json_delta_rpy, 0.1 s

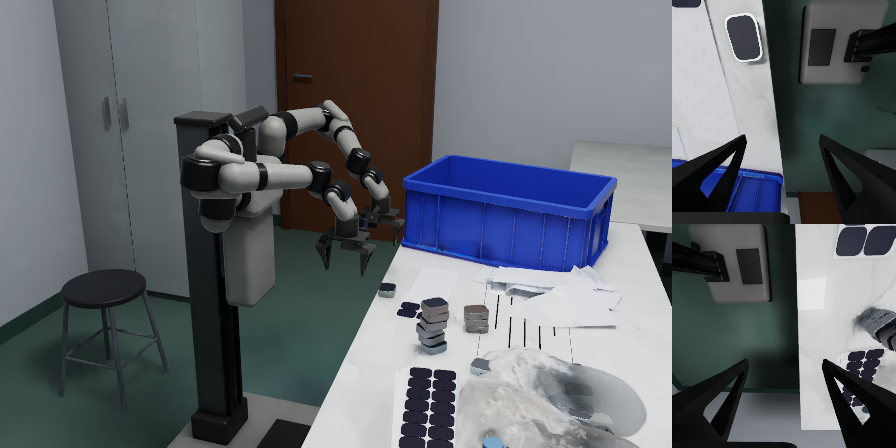R 383 -193 180, -3 -2 -100, 100 -3 -3, 89. L 369 176 117, 0 -1 -100, -100 0 0, 89. Base. Camera 875 -1690 871, -31 89 -34, 95 33 0

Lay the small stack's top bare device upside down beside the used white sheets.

{"base": {"forward": 5.0, "left": -0.1, "turn_left": 0.0}}
